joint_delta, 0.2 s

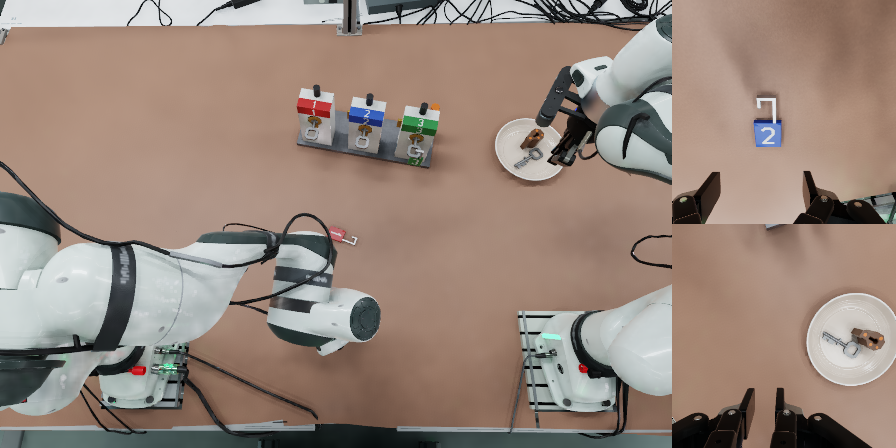R joints 35 -31 -18 -148 -12 119 -35, 370 -430 264, 0 -1 -100, 86 -51 1, 22. L joints -83 10 -1 -136 16 116 16, 86 164 89, 19 47 -86, -93 37 0, 72. Camera -43 32 1043, 32 2 -95, 0 -100 -2

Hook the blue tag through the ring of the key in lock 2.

R500500500500500500500501 L505525504480512544490499
